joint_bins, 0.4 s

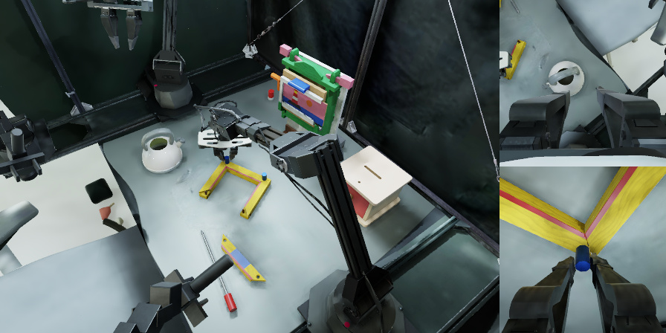R joints 2 37 -18 -10 59 39, 2 85 40, 13 21 -97, -85 52 0, 14. L joints -41 -38 10 -2 89 -3, -150 303 362, -34 -34 -88, -76 64 4, 28. Camera -311 -529 794, 35 55 -76, 84 -55 -1

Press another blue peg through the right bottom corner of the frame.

128 129 129 128 126 128 0 128 128 128 128 128 128 117
